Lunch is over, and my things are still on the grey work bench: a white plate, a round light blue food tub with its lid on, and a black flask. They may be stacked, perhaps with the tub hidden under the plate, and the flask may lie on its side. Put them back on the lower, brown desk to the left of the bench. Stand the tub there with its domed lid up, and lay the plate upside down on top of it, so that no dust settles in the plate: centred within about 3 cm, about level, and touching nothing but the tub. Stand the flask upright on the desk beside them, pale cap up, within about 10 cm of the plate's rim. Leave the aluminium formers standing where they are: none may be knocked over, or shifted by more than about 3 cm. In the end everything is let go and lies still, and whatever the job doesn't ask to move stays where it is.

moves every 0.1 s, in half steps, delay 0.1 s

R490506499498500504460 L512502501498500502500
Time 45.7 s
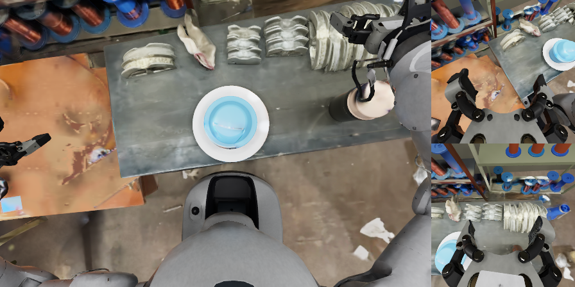C586 R563612316488557582599501513121e614622219 L389613264533559574593494463121e376625157

R480514495496500506460 L524506500496502502500
R474518494495498508460 L530508500494504504500
R472518494495498508460e508486498 L530508500492502504500e492474495
R484512497496500506460e514476495 L518506501e493476490
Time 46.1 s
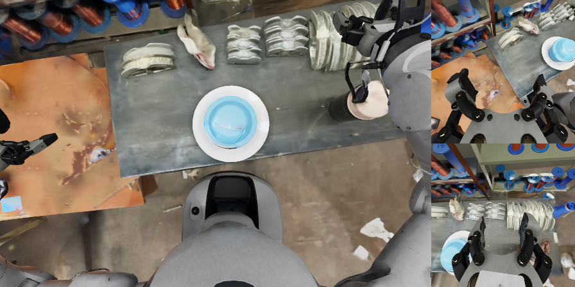C586 R558615315484559579599508514062e613622219 L394614264532562571593494463121e375623158

R494508496496500502466 L518506501496502504500
R486510495496500504481 L524506500496502502500
R478516495494500506493 L530506500494502504500
R472520494495500508500 L530508500494502504500
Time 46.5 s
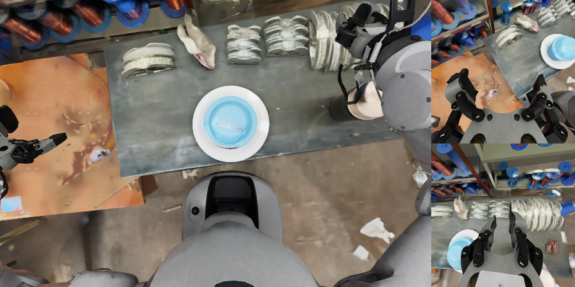C586 R556617315483560578598511513028e614620219 L398615264532565569592495462121e374620157

R474520494495498508500e502496500 L530508500494504504500
R474518494495498508500e504492500 L530510500494504504500
R482514495494502506500 L530508500492502504500
R484510497496500504500 L524506500494502504500
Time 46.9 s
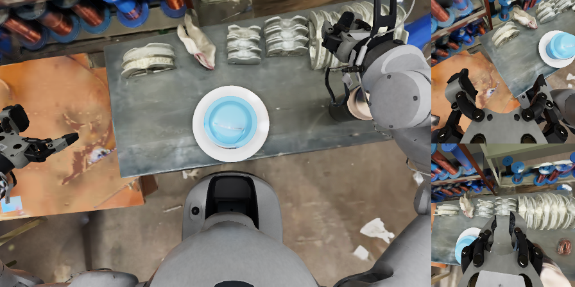C586 R551620314479562576598517513028e614621219 L403616264531568566592496461121e373618159

R480512495496498506500 L524508500496504504500
R478516493495498508500 L526510500494502502500
R474518494495500508500 L530508500494502504500
R474516496497500508500 L532508500494504504500
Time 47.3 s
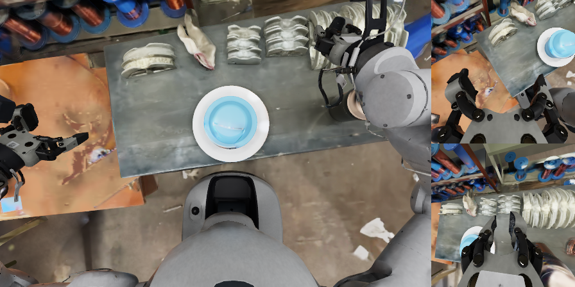C586 R547623313476563573597522513028e612622220 L408617264530571563592496460121e372614161

R472518494495498508500 L530508500494504504500
R474518494495498508500e496504502 L530510500492502504500
R474516494495500508500e496504502 L530510500494502504500
R484514495496500504500 L524506500496502504500
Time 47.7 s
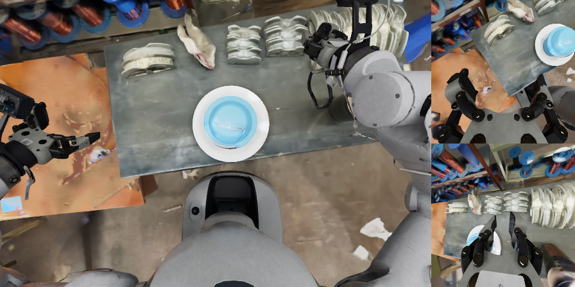C586 R542626311471564571595529512028e611624221 L414619264529575560591497459121e370610164

R480512495496498506500 L524506500494502502500
R476516496495498508500 L528508500494504502500
R474516496495500508500 L530510500494504504500
R476518496495500508500 L530510500494502504500
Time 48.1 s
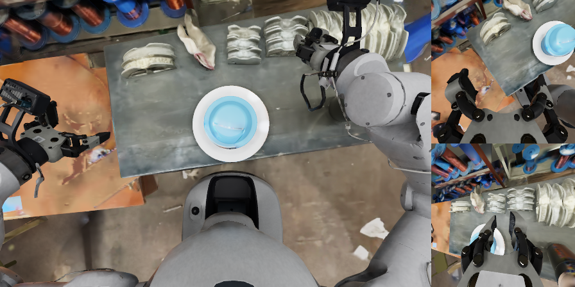C586 R538629310468565569594533512028e610626221 L419620265528577557591497458121e369606167

R474516494495500508500 L530508500494502504500
R476518494495500508500 L530508500492504504500
R474516494495498508500 L530510500492504504500
R482514495496500506500 L522508501
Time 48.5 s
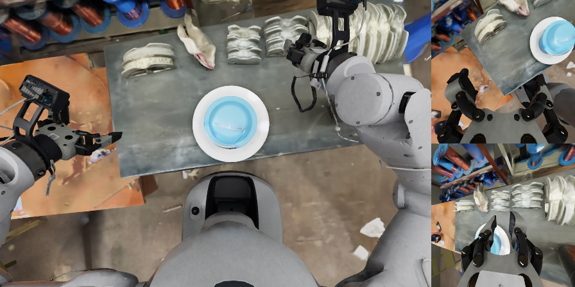C586 R533632309464566566591539511028e607628222 L425621265527581553590498457121e369601171

R482512497497500508500 L522508499496502502500
R478516495495500508500 L528508498494502504500
R476518494495500508500 L530508500494502504500
R476516494495498508500 L530508500494504504500
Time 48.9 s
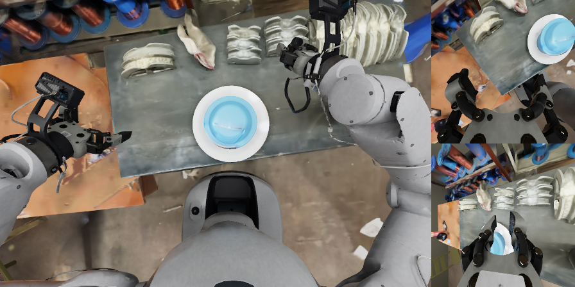C586 R529635308460566564589545509028e605632222 L430623265525583549590499456121e369595176

R476516494495498508500 L530510500492504504500
R476516494495500508500e476530500 L528510500492502504500
R476518494495500508500e474534500 L526510500494502504500
R478516493495500508500 L520506501
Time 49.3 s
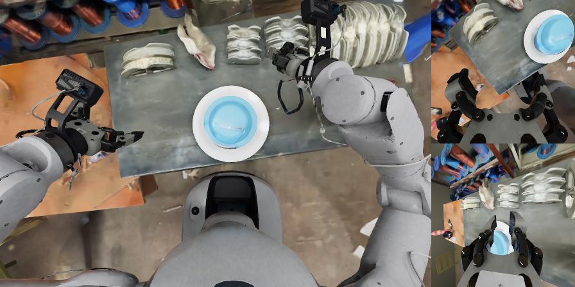C586 R525638307457565562587549509028e602636222 L436624265524586545589499455121e369589181

R483514491495500508500 L522506501494502502500
R487512489495500508500 L526508500494502504500
R487514487495500508500 L526508502494502504500
R485514485495498508500 L528510500492502504500
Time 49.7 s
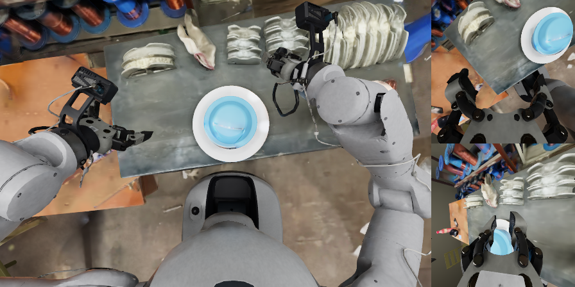C586 R522640305453565560584554507028e600640221 L441625265523588542588500453121e371584185

R485514485495498508500 L526508502494500504500
R485514487495500508500e481528489 L528508502494502504500
R485514485495500508500e479530489 L528508500494502502500
R485510487495498508500 L520504501496502502500
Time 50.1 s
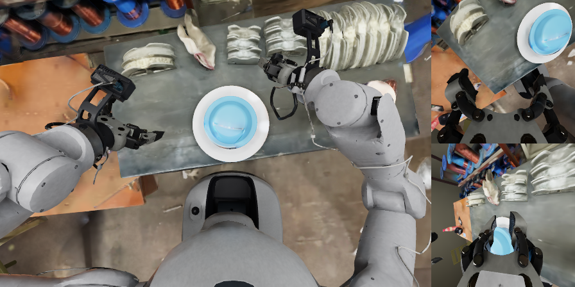C586 R519643302449564557580560505028e598644219 L447627265521590537588499453121e374577192

R493510484496500506500 L520504503496502504500e517468519
R499510478496500506500 L526506504494500504500e522464525
R498512474495498508500 L526506502494502504500
R503512478495500508500 L526506502494502502500
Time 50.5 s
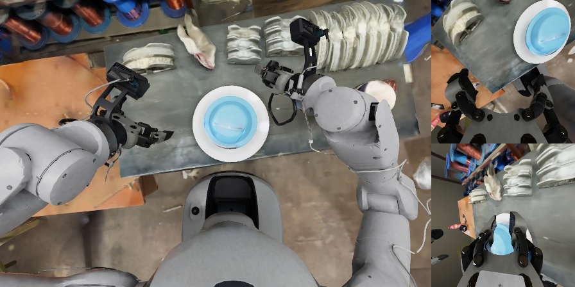C586 R518645299445564555577563504028e597647216 L451628265519592534588500452121e377572196

R505512480494500506500 L528506502494502504500
R505512478494500506500 L528506502496502504500
R505512478495500508500e492526474 L528506502496502504500
R503510482496500506500e491524479 L522504503
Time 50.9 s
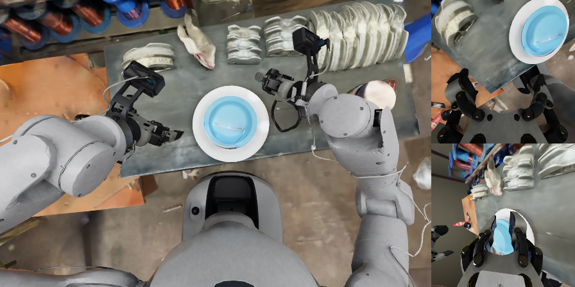C586 R518647294442563552574567502028e597651212 L457630265517594530587500451121e382567202

R499508478496500506500 L522504503496502502500
R502508474496500506500 L526504502494502502500
R504510472495500508500 L530506502494502502500
R508510473495500508500 L530506502494502504500
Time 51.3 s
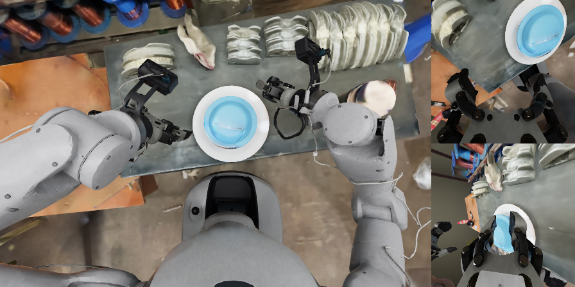C586 R518648290439561550571571500028e597655208 L462631265515595526586500449121e386564207

R508510475494500506500 L528506502494502504500e534476524
R508510475494500506500 L528506502494502504500
R508510473494500506500 L526506504494502504500
R507510480496500504500 L520504503
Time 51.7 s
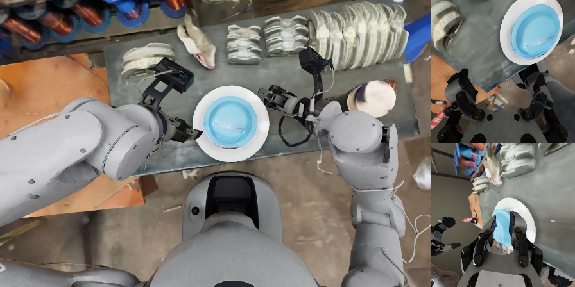C586 R520650284435559548566575497028e597658201 L468632266513597521585500448121e393560213

R507510478496500506500 L522504501496500502500
R506510474496500506500 L526504502494500502500
R508510473494500506500 L530506502494502504500
R508510473495500508500 L530506502494502504500
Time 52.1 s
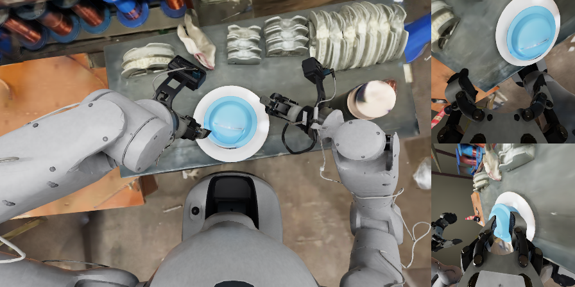C586 R521651280433558546563577495028e598660196 L472633266511598519585500448121e398559217

R508510473495500508500 L530506500494502502500
R506512474494500506500 L528506500494502502500
R506510474496500506500 L528508500494502504500e539486516
R505508478496498506500 L522506501e533484510
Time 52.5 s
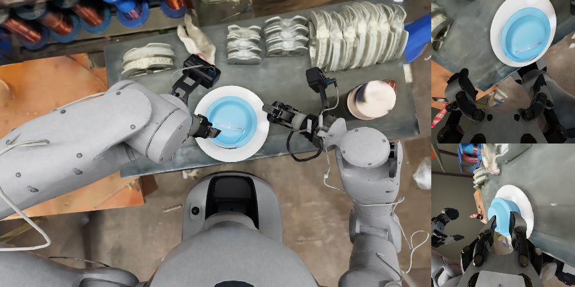C586 R523653275430556544559580493028e598662190 L478635266509599514585500447121e405557221

R503508478496500506500 L520504505496502502500
R504508476495500508500 L524504504494502502500
R504510472495500508500 L528508502494502504500
R506510472495500508500 L530508500494502504500
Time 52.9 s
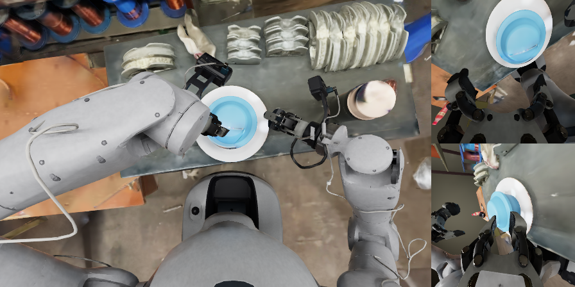C586 R524655270427554542555583491028e598663184 L483636266507599511584500446121e411556224

R504510470495498508500 L530508500494502502500
R506510472495500508500 L530508500494502502500
R506510472495500508500 L530508500494502504500e543490509
R503508482496500504500 L522504501e532488504
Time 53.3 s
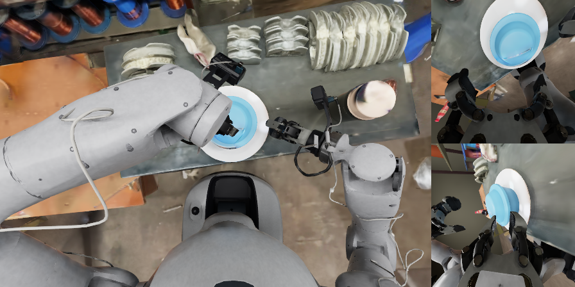C586 R525656264424551540550586488028e597664176 L489637266504600506583500445121e418556227

R503510484496500504500 L514510503498502502500
R503512480496500506500 L516516503
R502516476494500506500e506496464 L520522501496502502500
R502516476494500506500e506494466 L520522501494502504500
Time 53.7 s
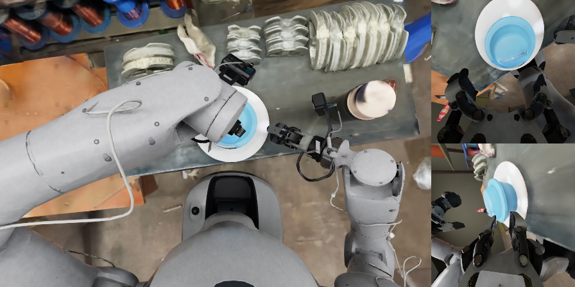C586 R525658261422549539547587486028e596665171 L493640266503600504583500444121e424556229

R507520478496500504500 L520522501494500504500
R507518480496500506500 L518522501
R503516486 L512524499
R499516492 L506524500498500500500e516502503
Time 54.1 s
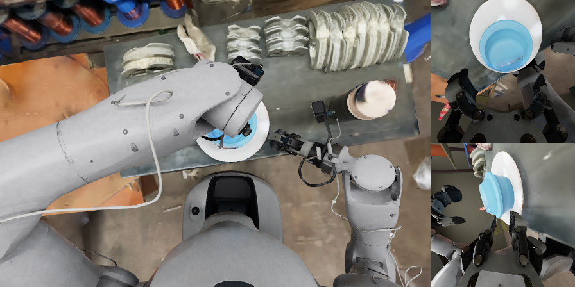C586 R526662256420546537543589484028e596664164 L497644267501600502582500443121e429557232

R500516496 L502522500e514500503
R500516496498500502500 L500518504
R500514496 L502518502
R500512498 L502518500
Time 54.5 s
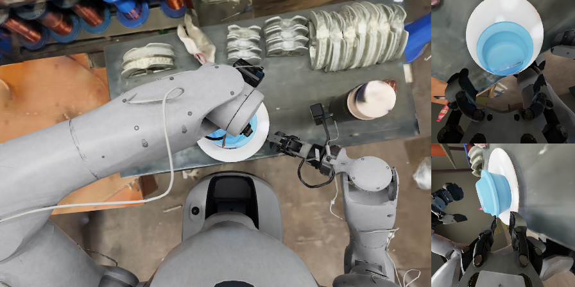C586 R526664255419546537543589484028e596664162 L497648267501600501582499443121e431558233

R500510498 L502516500
R500510498 L500514500498502502500
R500510498498500502500 L500514500
R498510498 L502512500
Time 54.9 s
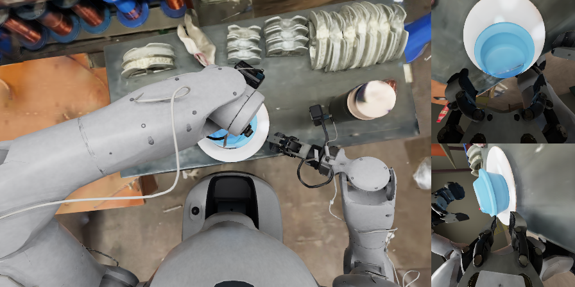C586 R526666255419546537543589483028e595664160 L498651267501600500582499443121e432560234

R498508498 L502512500
R498508496 L500512502
R500508498 L500512502
R500508498 L500510502
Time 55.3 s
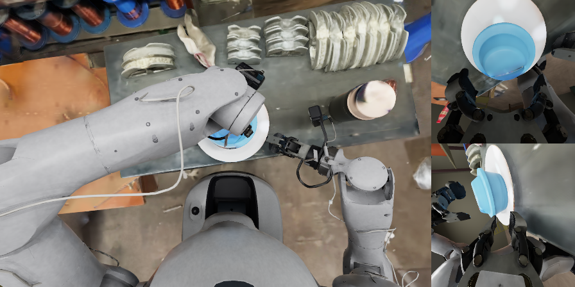C586 R526667254419545536542589483028e595664159 L498653266501600500582499443121e433561235

R500510500 L500510502
R498512500 L500510502
R498512500 L500512500
R498512500 L500512500
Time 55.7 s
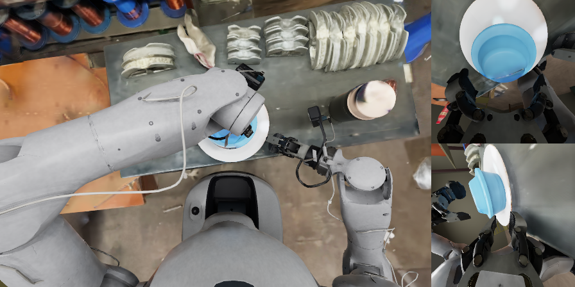C586 R526669254419545536542589483028e594664159 L498655267501600500582499443121e433561235

R498512500 L498512500
R498508500 L498508500
R498504500 L498504498
hold
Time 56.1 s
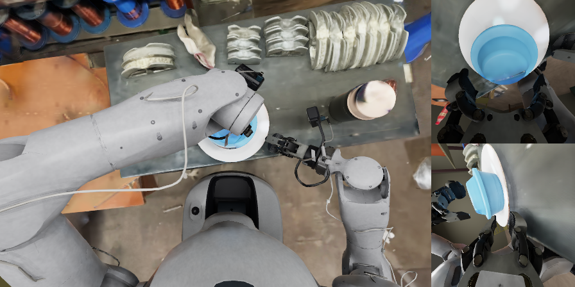C586 R526670254419545536542589483028e594664158 L498656267501600500582499443121e433562236

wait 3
L500506500
L500510500
L500512500
L500510500
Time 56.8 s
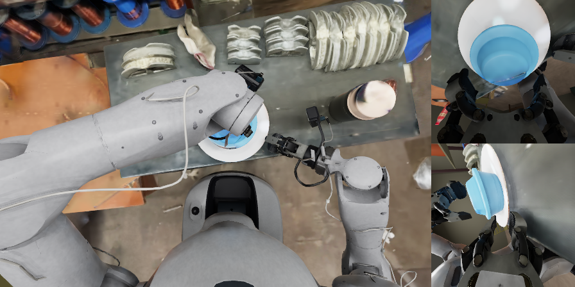C586 R526670255419545536542589483028e594664158 L498657267501600500582499443121e433563236

L500508498
L500508500
L500510498
L500510498
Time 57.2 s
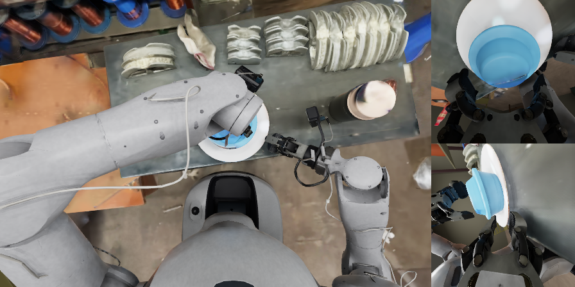C586 R526670255419545536542589483028e594664158 L498659267501600500582499443121e433563236

L500510498
L500510500
L500510500
L502510500
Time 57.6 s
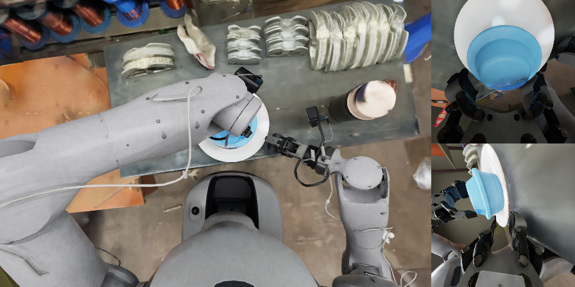C586 R526671255419545536542589483028e594664158 L498661267501600500582499443121e433564237

L502510500
L500510500
L500508500
R500504500 L500508500
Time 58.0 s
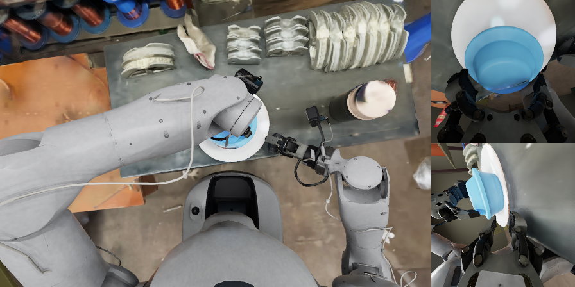C586 R526671254419545536542589483028e594664158 L498663266501600500582499443121e434565237

R500506500 L500510500
R500508500 L500510500
R500508500 L500510500
R500506500 L500508500
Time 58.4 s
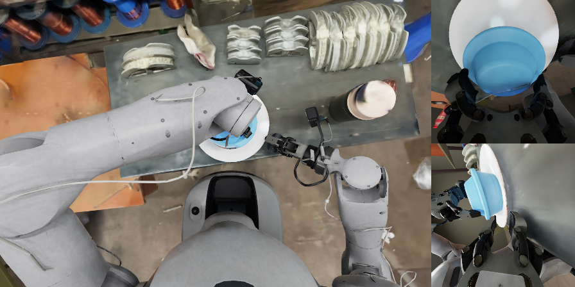C586 R526672255419545536542589483028e594664158 L498664266501600500582499443121e434566238

R500506498 L500504500
R500508500
R500510500498500502500
R500508500
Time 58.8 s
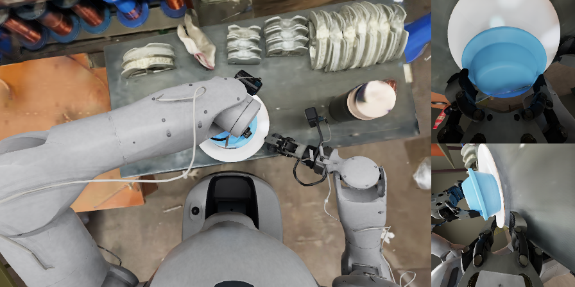C586 R526673255419545536542589483028e594664157 L498665266501600500582499443121e434567238

R500508498
R500510498
R500510500
R500508500
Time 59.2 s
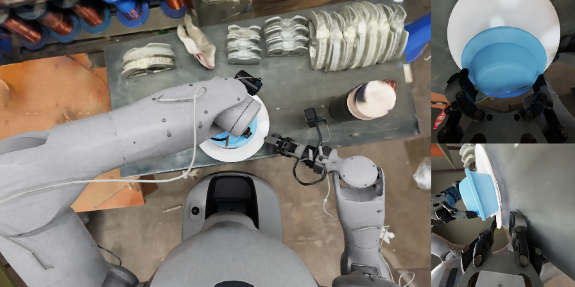C586 R526675254418545536541589482028e593664157 L498665266500600500582499443121e434567238

R500508500
R500510500
R500510500
R500512500
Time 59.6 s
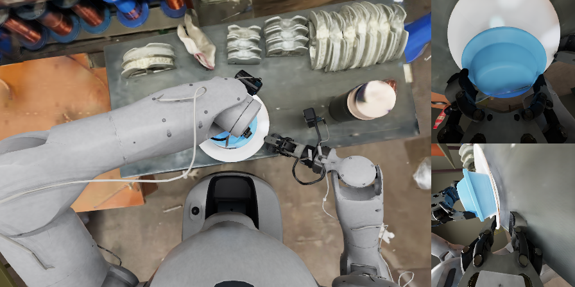C586 R526676255418544536541590483027e593664157 L498665266500600500582499443121e434567238

R500500500500500500500
hold
hold
hold
L500500500500500500460
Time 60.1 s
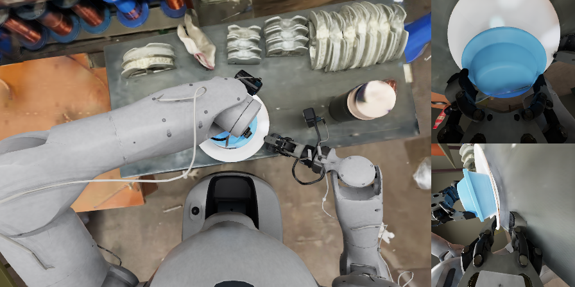C586 R525676255418544536541590483026e593664157 L498665266500600500582499443121e434567238

L500500500500500500460
L500500498500500500460
L500500498500500500460
L500500500500500500460
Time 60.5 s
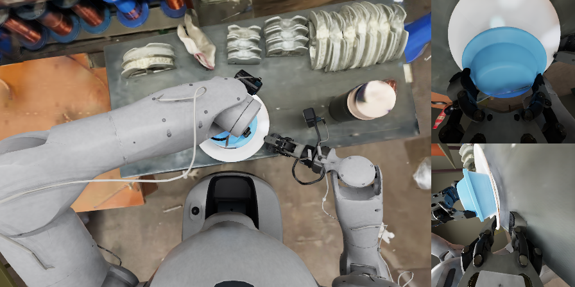C586 R525676255418544536541590483026e593664157 L498665267500600500582500443116e434566238

R494498502 L500488500
R490496505 L500476500
R488498505 L498468500
R488498507 L498466500
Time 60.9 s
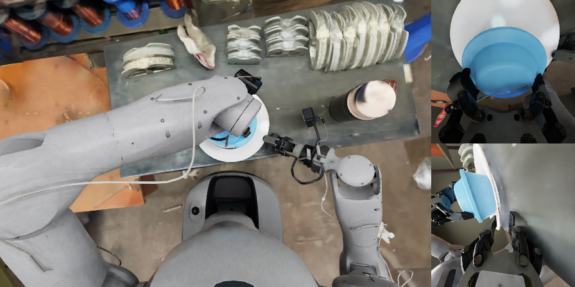C586 R524676255418545536541590483026e592665157 L497662267500600500582500443116e434565237

R488498507 L498466500500498498490
R488498507 L498466500
R490498505 L496470500
R492498504 L490476499500496500490
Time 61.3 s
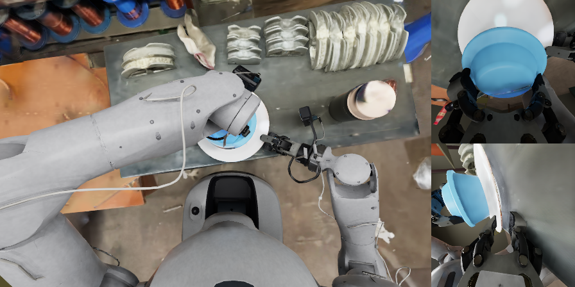C586 R522676256418545536541590483026e592665159 L496656267500600500583500444116e431562235

R490498507 L482478497500494500490
R490498507 L478478499500492500490
R490498507 L476480500500492500490
R490498507 L476480500502492500490
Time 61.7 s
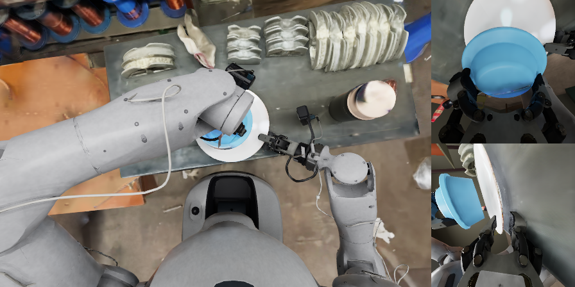C586 R521676256418545536541590483026e591666159 L493653266500600499585500448116e429560234

R492498504 L480484499500494500490
R494498504 L478490499500494500490
R494498504 L472494498500492500490
R492498504 L470496498500490498490
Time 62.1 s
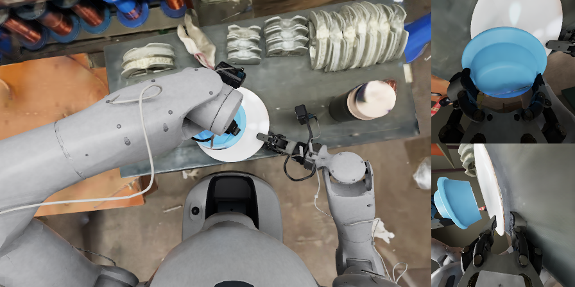C586 R520676257418545536541590483026e591666160 L487651266500600500588500453116e424559231

R492498504 L470496500500490498490
R494498506 L470496500500490500490
R494498506 L472496500500490500490
R494498504 L472498498500492500490
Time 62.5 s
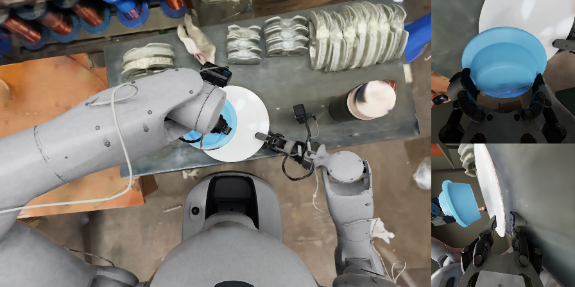C586 R519676257418545536541590483026e590667161 L482651266500600499591499458115e419558230

R494498504 L476498500502494500490
R496496504502500502474 L476496500502492500490
R498496502502500502474 L474496500500492500490
R498496502500500500486 L470498500500490500490
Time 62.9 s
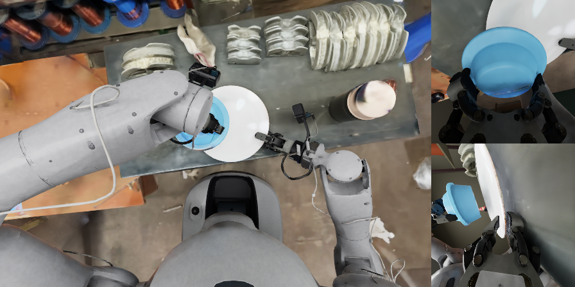C586 R518676258418544536541590484005e590667161 L476651265500600500593500464115e414558228

L470498498500490500490
L472498498500490500490
L472498498500490500490
R500498500 L470498498500492498490
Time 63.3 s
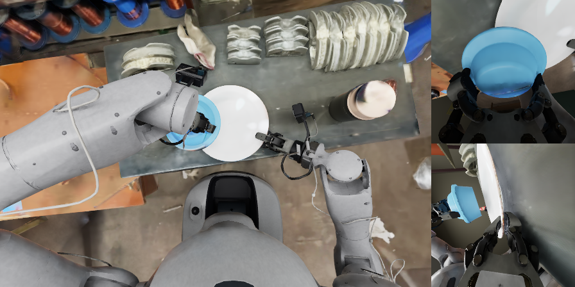C586 R518676258418544536541590483005e590667162 L470651265500600500596500471115e410558225

L474496500500492498490
R500498500 L474496500502492500490
R500496500 L472498500502492500490
L470498500500490500490
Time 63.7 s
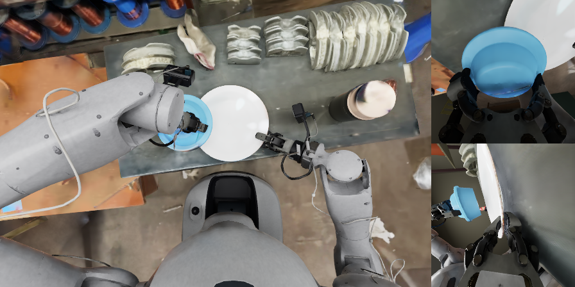C586 R518675258418544536541590483005e590667162 L465651264501600500597499476115e406558223

L470498500500490500490e487490483
R500498500 L472498498500492500490e487488481
R500496500 L470498500500492500490
L470498500502490500490
